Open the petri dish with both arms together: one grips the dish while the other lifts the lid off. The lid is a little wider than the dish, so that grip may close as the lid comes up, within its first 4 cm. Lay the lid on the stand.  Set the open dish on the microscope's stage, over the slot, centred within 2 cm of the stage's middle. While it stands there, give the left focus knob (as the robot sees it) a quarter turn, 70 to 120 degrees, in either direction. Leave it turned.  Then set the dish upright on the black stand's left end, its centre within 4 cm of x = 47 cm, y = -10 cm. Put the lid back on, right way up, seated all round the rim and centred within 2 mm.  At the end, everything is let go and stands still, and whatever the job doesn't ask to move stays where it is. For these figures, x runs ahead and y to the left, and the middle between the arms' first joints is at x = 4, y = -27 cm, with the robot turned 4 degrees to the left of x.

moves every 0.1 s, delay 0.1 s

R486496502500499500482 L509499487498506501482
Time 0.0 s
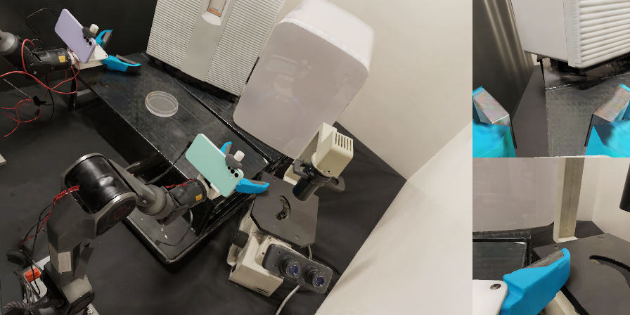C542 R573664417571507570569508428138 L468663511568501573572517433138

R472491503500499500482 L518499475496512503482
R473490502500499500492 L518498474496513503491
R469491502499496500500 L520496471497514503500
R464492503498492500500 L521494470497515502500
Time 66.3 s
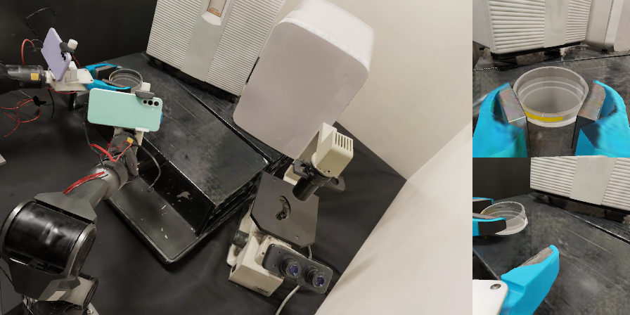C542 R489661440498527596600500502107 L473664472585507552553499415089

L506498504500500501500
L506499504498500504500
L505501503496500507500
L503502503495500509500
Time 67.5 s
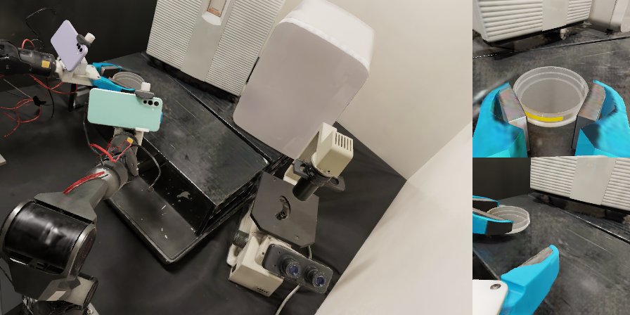C542 R489661440498527596600500502107 L476666473582526551553499415089

hold
hold
hold
hold
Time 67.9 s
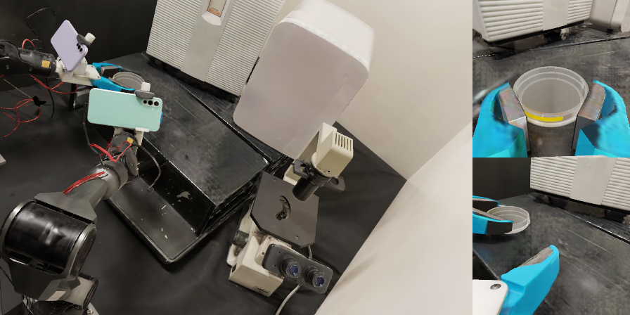C542 R489661440498527596600500502107 L475666473582526551553499415089

hold
hold
hold
hold
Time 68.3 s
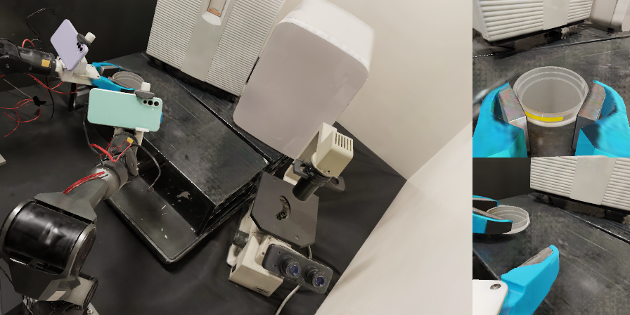C542 R489661440498527596600500502107 L475666473582527551553499415089

hold
L500494500
L501488500501500499500
L500485499503500494500
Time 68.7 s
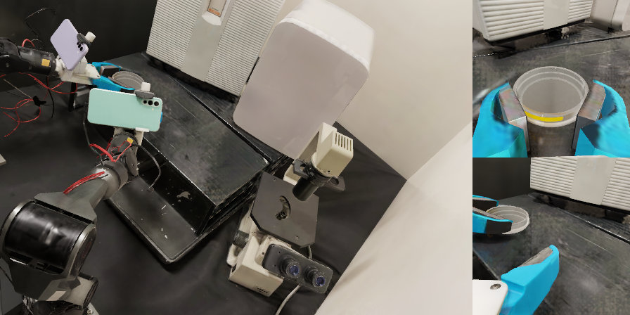C542 R489661440498527596600500502107 L475666473581528551553499415089

L500481498507501489500
L500479498510501485500
L499478498512501483500
L500483499509500487500
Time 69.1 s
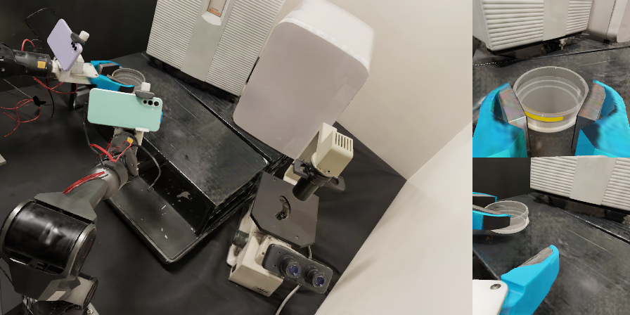C542 R489661440498527596600500502107 L475662472585514551552499415089

L500488500506500492500
L500493501503500496500
L500497500
hold
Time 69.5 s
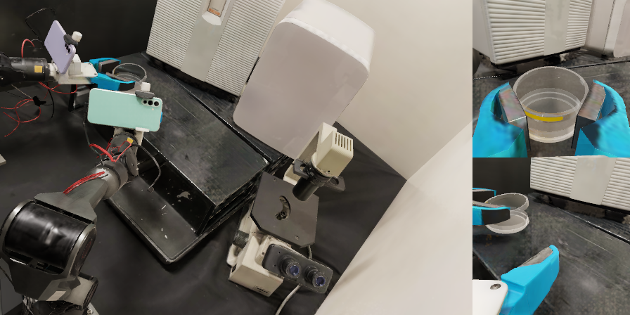C542 R489661440498527596600500502107 L475659473585507552553498415089

hold
L500499499
L500498499
L500498499
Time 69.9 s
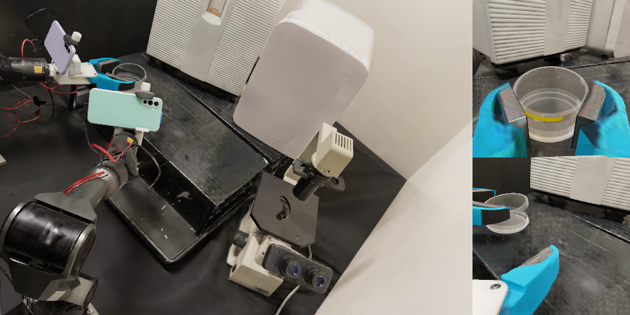C542 R489661440498527596600500502107 L475659473585507553553498415089

L501499498
L501499498
L501499498
L501499498
L501499498
L501499498
L501499498
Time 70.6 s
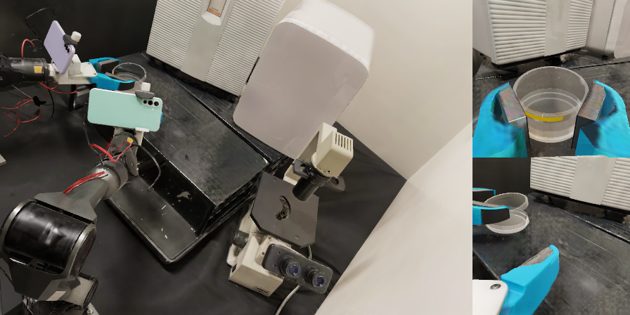C542 R489661440498527596600500502107 L475659473585506553553498415089

hold
hold
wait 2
L498507500
L496513500
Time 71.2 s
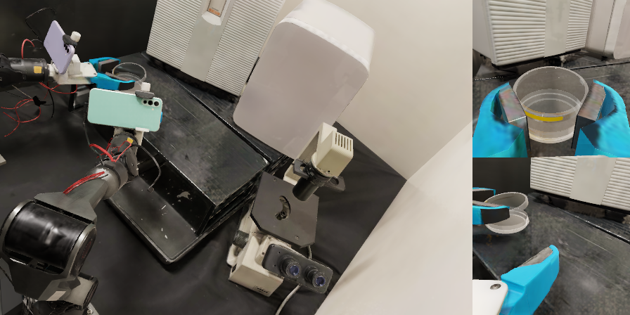C542 R489661440498527596600500502107 L475659472585506552552499415089

L496514500
L497510501
L498505502
L501502503
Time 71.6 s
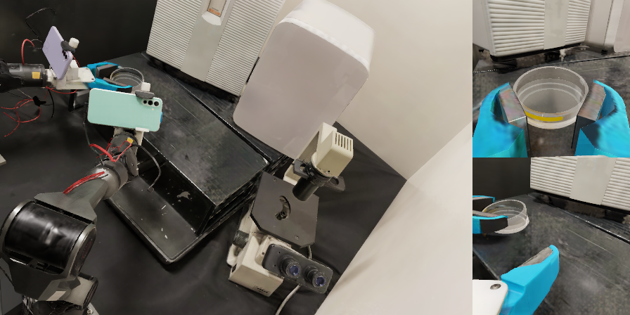C542 R489661440498527596600500502107 L474664472585506552552499415089

L503500504
L505500504500499501500
L506498505
L505499505498499504500
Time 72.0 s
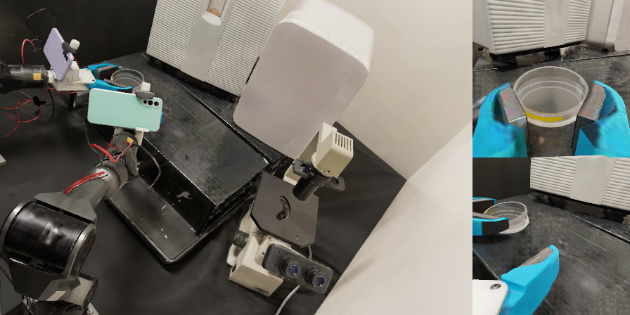C542 R489661440498527596600500502107 L475664473585507552552499415089

L503501505495499507500
L502502504494500509500
L501503502493500510500
L501502501494500510500
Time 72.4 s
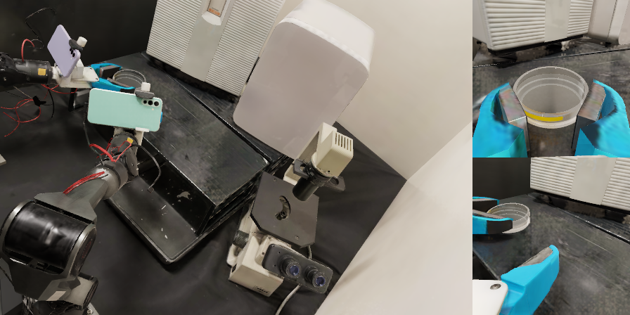C542 R489661440498527596600500502107 L476666474584517551552499415089

L500502502494499510500
L500501501496499507500
L499500500497500504500
hold
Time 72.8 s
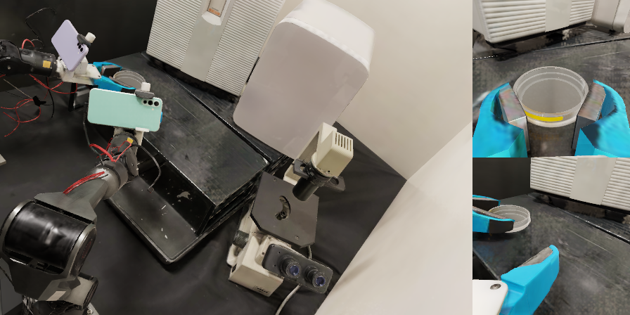C542 R489661440498527596600500502107 L476666474582526551553499415089

hold
hold
L499499502
L499499502
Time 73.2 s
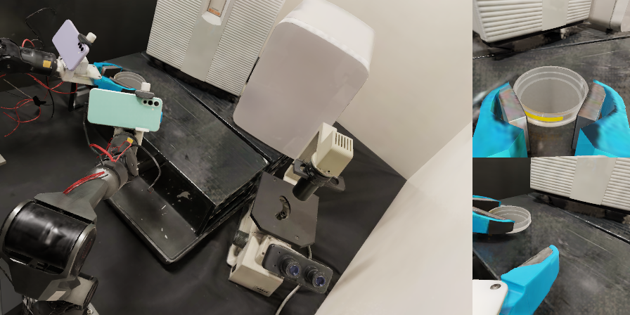C542 R489661440498527596600500502107 L476666474583527550552499414089

L499499502
hold
hold
hold
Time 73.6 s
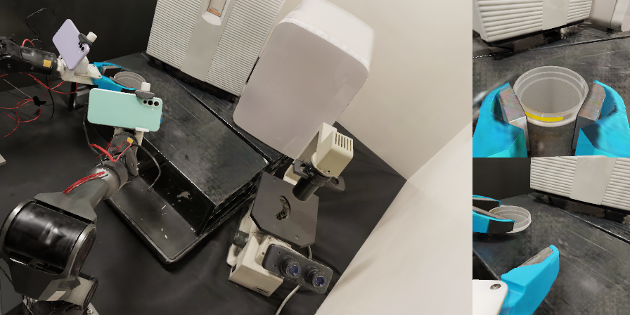C542 R489661440498527596600500502107 L476666474582527550552499415089

hold
L499499501500499500522
L499499500500499500522
L500499500501500499513
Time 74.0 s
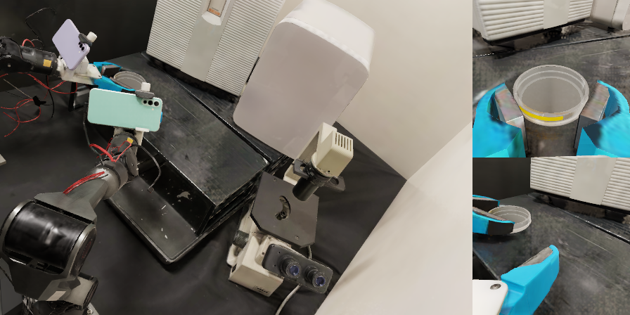C542 R489661440498527596600500502107 L475667474582528550553499415109

L501497500
L502496499
L502497498
L502497498
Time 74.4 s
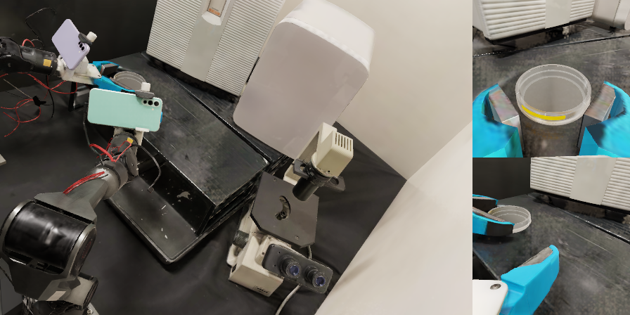C542 R489661440498527596600500502107 L475667474582528551553499415110

L492492493
L482487487
L471481486503498497500
L465480488504497495500
L459477493507494492500
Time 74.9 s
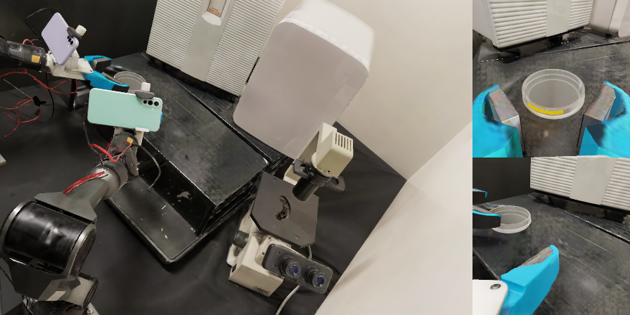C542 R489661440498527596600500502107 L468660471582523553554500416110

L456473496508493489500
L470481498507495492500
L486488500504497495500
L497494500502499498500
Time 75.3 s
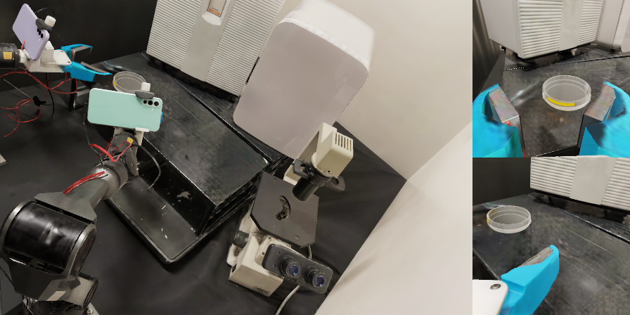C542 R489661440498527596600500502107 L457654470580513558559501419110

L499497500
L500498499
L500498499
L501498498
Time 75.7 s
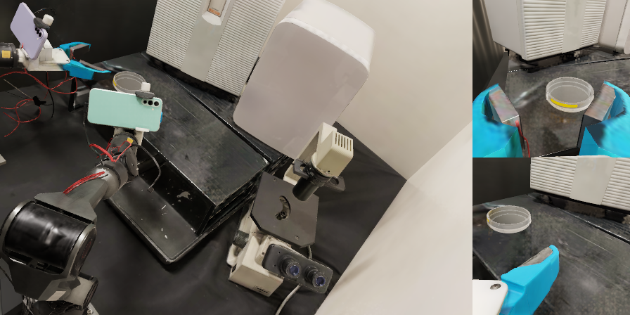C542 R489661440498527596600500502107 L456653470579512559560501420110

L501499498
L501499498
L501499498
L501499498
L501499498
L501499498
L501499498
hold
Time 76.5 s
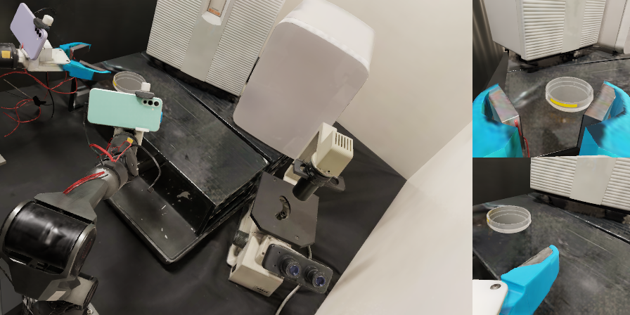C542 R489661440498527596600500502107 L456653470580512559560501420110

hold
hold
hold
hold
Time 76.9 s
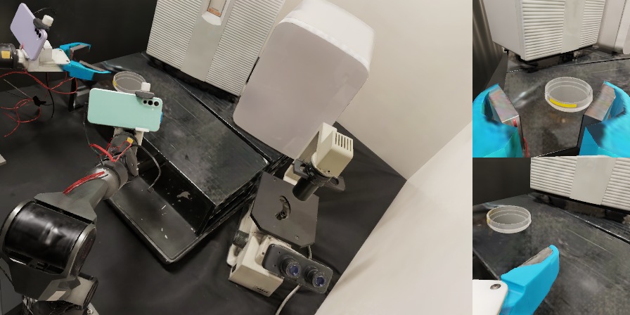C542 R489661440498527596600500502107 L457653470580512559560501420110

hold
hold
hold
hold
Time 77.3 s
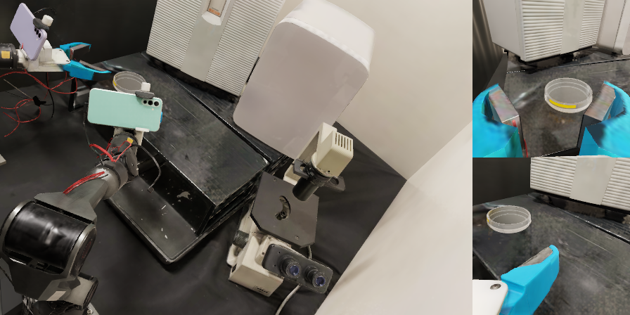C542 R489661440498527596600500502107 L457653470580511559559501420110

hold
hold
hold
hold
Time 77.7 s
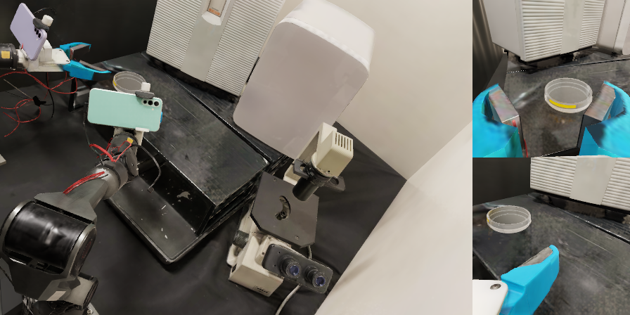C542 R489661440498527596600500502107 L457653470580511559559501420110

hold
hold
hold
hold
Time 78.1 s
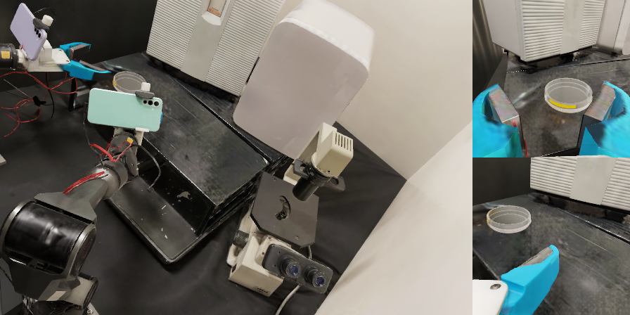C542 R489661440498527596600500502107 L457653470580511559559501420110

hold
hold
hold
hold
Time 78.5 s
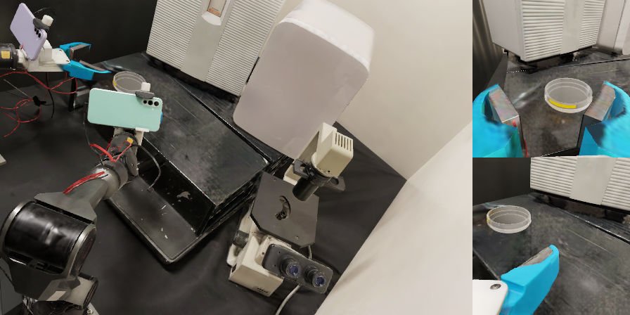C542 R489661440498527596600500502107 L457653470580511559559501420110

done
